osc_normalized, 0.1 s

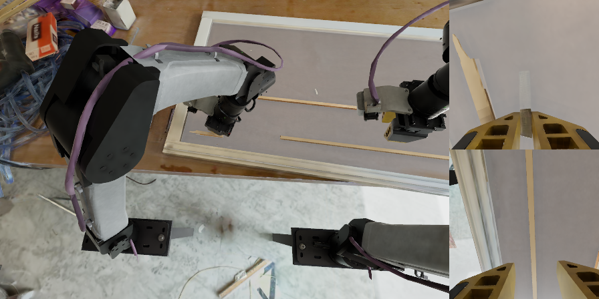R 251 -330 127, -1 1 -100, 100 -10 -1, 32. L 299 52 15, 10 32 -94, 94 -33 -1, 8. Camera 27 -8 545, 35 6 -93, 5 -100 -4

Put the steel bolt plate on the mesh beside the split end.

[0.000, 0.000, 0.000, 0.000, 0.000, 0.000, 0.33, -0.004, -0.004, 0.007, 0.001, -0.007, -0.002, 0.55]
